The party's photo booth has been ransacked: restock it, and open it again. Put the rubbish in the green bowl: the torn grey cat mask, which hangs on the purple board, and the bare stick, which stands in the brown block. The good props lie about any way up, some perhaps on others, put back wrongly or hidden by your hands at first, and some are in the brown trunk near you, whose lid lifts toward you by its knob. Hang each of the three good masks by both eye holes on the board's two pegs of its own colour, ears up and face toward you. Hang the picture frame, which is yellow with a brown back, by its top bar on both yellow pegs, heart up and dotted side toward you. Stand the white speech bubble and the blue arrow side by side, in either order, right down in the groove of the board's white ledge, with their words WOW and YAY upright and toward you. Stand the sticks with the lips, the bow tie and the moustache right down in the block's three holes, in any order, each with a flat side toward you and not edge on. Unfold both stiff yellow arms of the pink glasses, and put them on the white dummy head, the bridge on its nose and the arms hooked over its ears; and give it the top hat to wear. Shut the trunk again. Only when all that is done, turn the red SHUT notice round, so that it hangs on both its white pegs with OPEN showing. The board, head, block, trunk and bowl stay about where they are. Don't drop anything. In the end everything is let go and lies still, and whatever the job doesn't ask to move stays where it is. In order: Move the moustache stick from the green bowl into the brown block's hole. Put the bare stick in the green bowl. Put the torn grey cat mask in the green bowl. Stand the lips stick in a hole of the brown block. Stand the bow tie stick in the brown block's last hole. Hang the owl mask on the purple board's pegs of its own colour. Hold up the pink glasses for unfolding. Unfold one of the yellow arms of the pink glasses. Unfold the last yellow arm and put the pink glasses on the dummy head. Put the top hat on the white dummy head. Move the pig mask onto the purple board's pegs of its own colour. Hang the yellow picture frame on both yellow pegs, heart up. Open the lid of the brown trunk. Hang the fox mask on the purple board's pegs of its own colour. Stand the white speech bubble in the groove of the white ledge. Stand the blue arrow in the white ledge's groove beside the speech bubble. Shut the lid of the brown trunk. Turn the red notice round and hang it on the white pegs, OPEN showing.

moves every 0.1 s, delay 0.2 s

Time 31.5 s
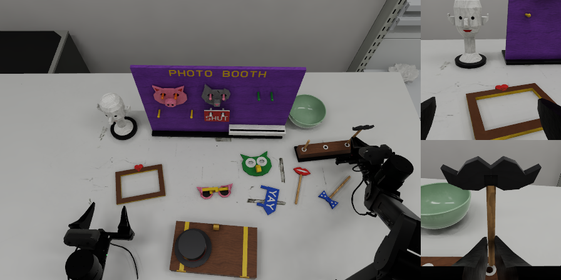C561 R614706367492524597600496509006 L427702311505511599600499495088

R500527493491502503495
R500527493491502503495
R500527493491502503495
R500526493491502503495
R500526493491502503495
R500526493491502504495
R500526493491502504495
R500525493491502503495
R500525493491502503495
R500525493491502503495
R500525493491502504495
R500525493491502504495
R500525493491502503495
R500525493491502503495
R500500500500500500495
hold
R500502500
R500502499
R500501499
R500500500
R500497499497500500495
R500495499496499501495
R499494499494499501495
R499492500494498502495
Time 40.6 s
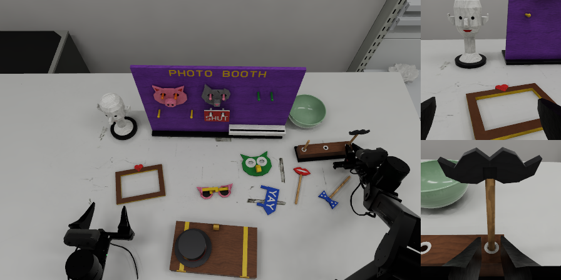C561 R614714365492534594600500508018 L427702311505511599600499495088

R496496477
R483494476498495500500
R471494479498491500500
R452495485498485501500
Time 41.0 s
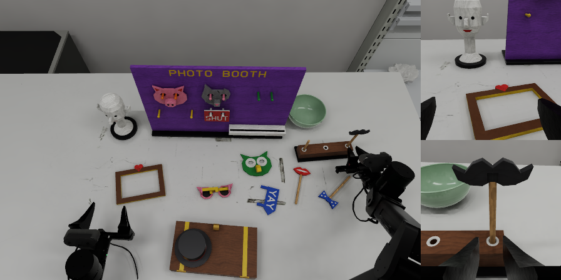C561 R613710359492533594600499509022 L427702311505511599600499495088

R439496490498481501500
R437496493498481501500
R443497494498483501500
R459500495498488501500
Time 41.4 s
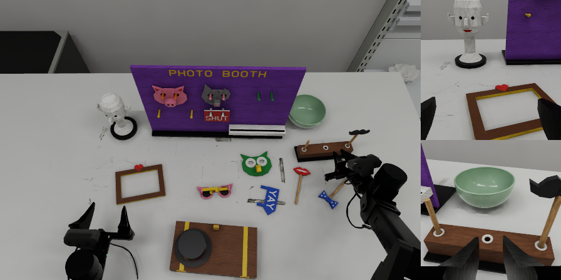C561 R599707355478533592597499524022 L427702311505511599600499495088

R472501496498492500500
R486503497498496500500
R493503498
R498503498
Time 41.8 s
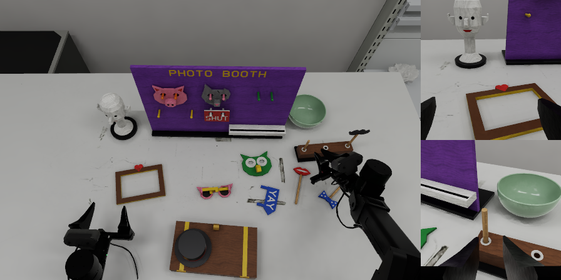C561 R582705353462534586591500541022 L427702311505511599600499495088

R498502499
R498502499
R498502499
R498502499
R499501499
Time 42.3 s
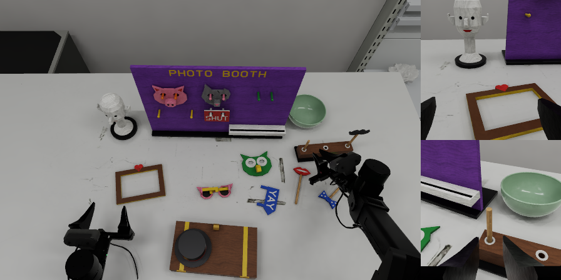C561 R581705353461534586591500541022 L427702311505511599600499495088

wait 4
R499502502
R497503504
R496504509
R496504512501501500500
R500502510
R500499510
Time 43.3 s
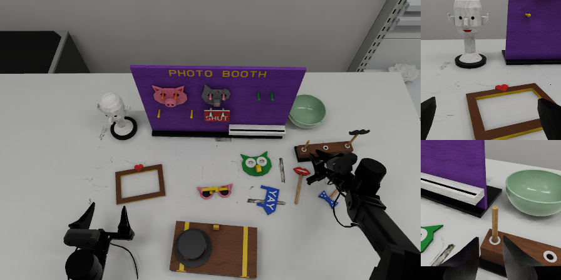C561 R579707354459535584590501543022 L427702311505511599600499495088

R500499511
R499500511
R501500509
R501499509
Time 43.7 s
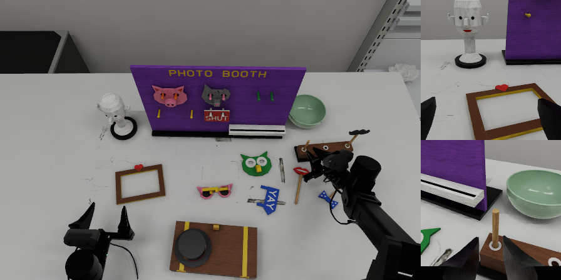C561 R578708357460535585590501543022 L427702311505511599600499495088

R500499510
R500499509
R501499507
R502499506
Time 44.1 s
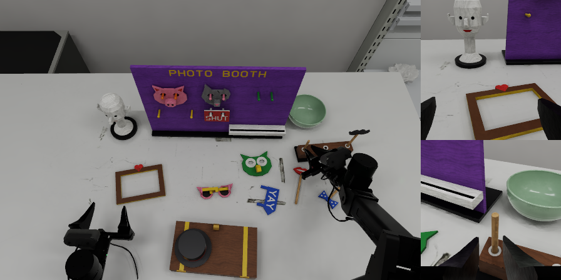C561 R577709359460535585590501543022 L427702311505511599600499495088

R502498505502502500477
R502498504501502500477
R502498504501502500489
R501500502
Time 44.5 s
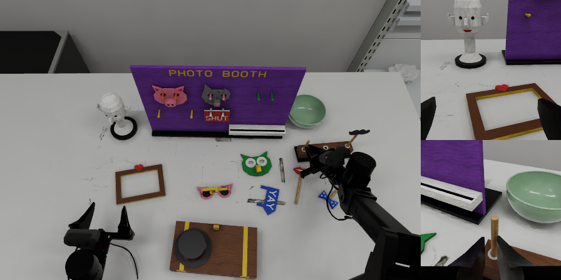C561 R577709360460534585591500542005 L427702311505511599600499495088

R502499502
R502499502
R501500501
hold
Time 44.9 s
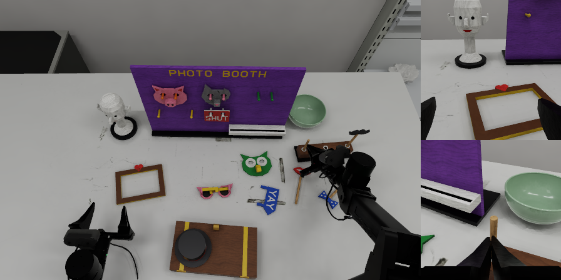C561 R577709361461534586591500542000 L427702311505511599600499495088

hold
hold
hold
hold
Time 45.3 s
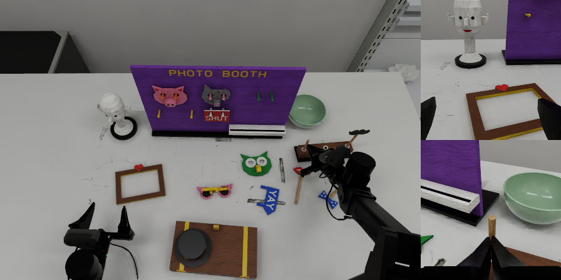C561 R577709361461534586591500541000 L427702311505511599600499495088

R500500501500500500522
R500500501500500500522
R500499500500500500516
hold
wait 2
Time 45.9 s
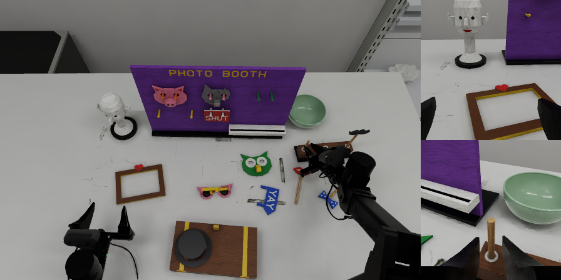C561 R577709361461534586591500541021 L427702311505511599600499495088

hold
R501499498
R502498495
R505497489
R507498485
R505500487
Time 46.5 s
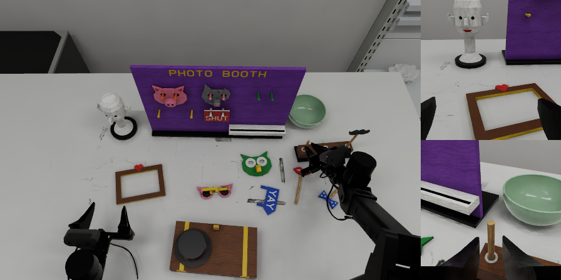C561 R578708360462533586591500541021 L427702311505511599600499495088

R503501489
R503501489
R503501489
R503501490
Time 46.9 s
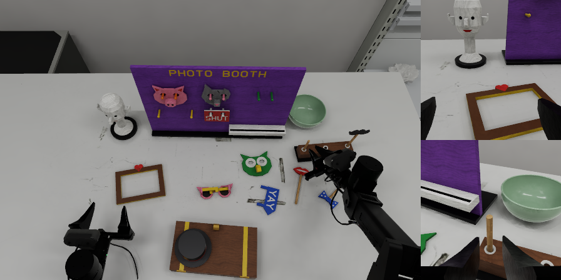C561 R579706357462533586591500540021 L427702311505511599600499495088

R502502492
R502502492
R502502491
R502502493
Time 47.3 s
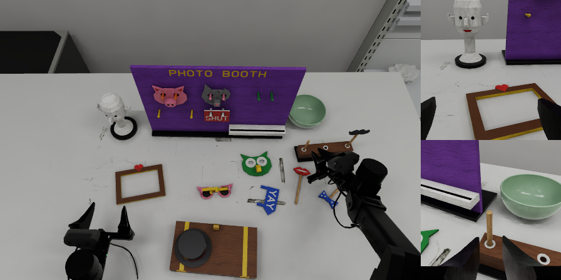C561 R581705354462533586591500540021 L427702311505511599600499495088

R501503495
R500504497
R500503497
R499503497
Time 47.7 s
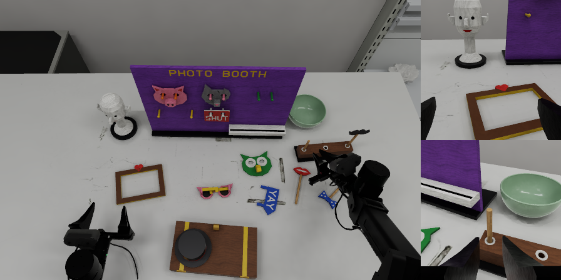C561 R581705353462533586591500541021 L427702311505511599600499495088

R499503497
R500503498
hold
hold
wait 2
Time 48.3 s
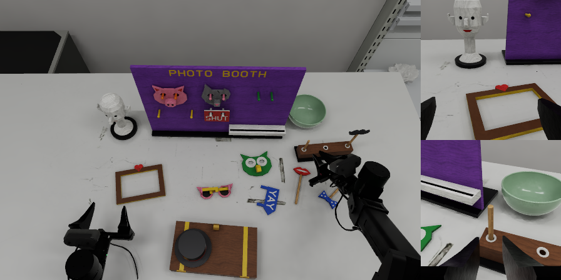C561 R581705352461534586591500541021 L427702311505511599600499495088

R501500501500495500500
R502500502500490500500
R504499504500481499500
R505498505501474499500
R503499502501477499500
R500500499500482500500
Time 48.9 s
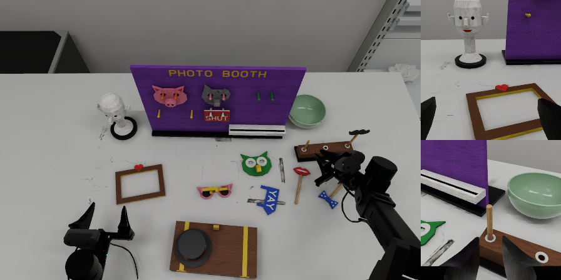C561 R582706353452534581586501551021 L427702311505511599600499495088

R498500498500490500500
R499500498500496500500
hold
hold
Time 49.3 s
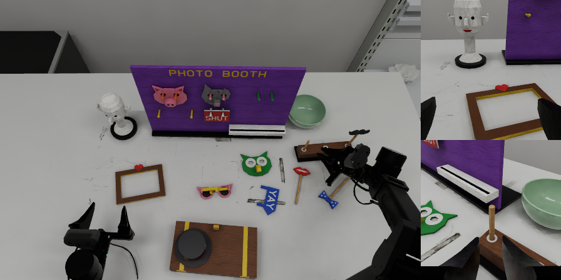C561 R584705354435533568572499569021 L427702311505511599600499495088

hold
R498500503
R497501505
R493502509
R491503512501499501500
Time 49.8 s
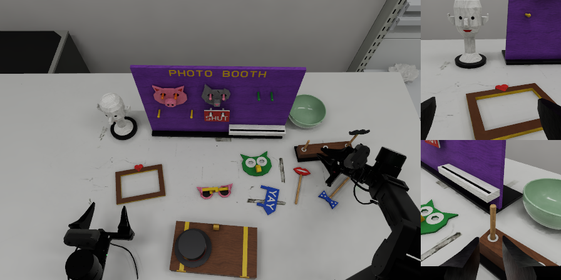C561 R584706354434534568572499570021 L427702311505511599600499495088

R494502509
R495503508
R495502508
R494504509
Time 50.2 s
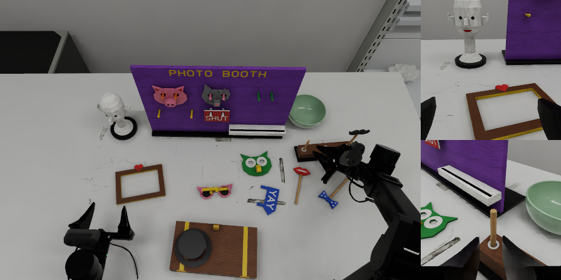C561 R581707356433532567571500571021 L427702311505511599600499495088

R496503508
R496502507
R495502507
R496502507
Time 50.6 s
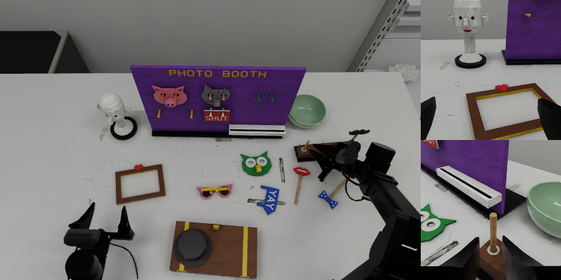C561 R579708358433532567570500571021 L427702311505511599600499495088

R497502506
R498501505
R499501504500501500478
R500501504500501500478
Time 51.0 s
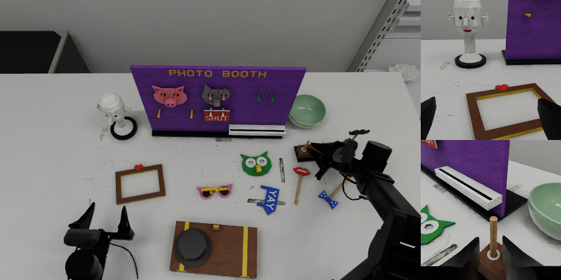C561 R578708360433532567570500571021 L427702311505511599600499495088

R500501503500501500490
R500500502
hold
hold
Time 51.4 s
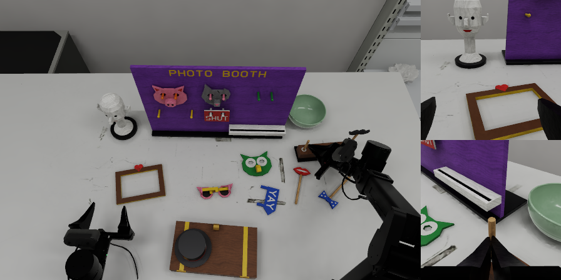C561 R577708360433532567571500571000 L427702311505511599600499495088

hold
hold
hold
hold
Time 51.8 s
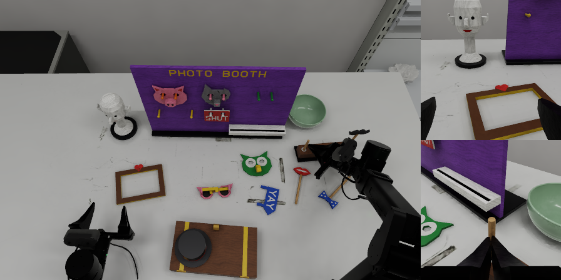C561 R577708361433532567571500570000 L427702311505511599600499495088

R500500500500500500522
R500500500500500500522
R500500500500500500516
hold
hold
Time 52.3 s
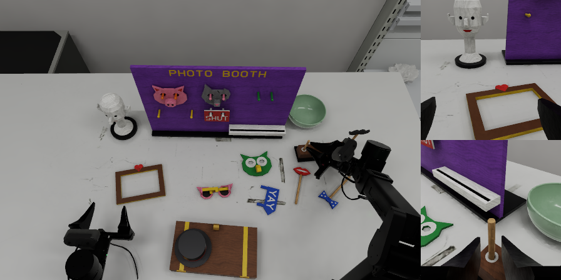C561 R577708361433532567571500570019 L427702311505511599600499495088

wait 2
R502499498
R503499497
R508497492
R511494488
R509494489
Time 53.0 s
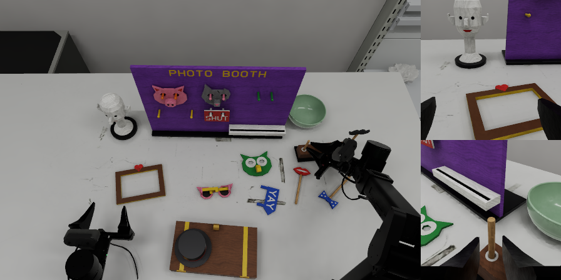C561 R578709360434532568571500570021 L427702311505511599600499495088

R506496490
R505497490
R506497491
R505497491
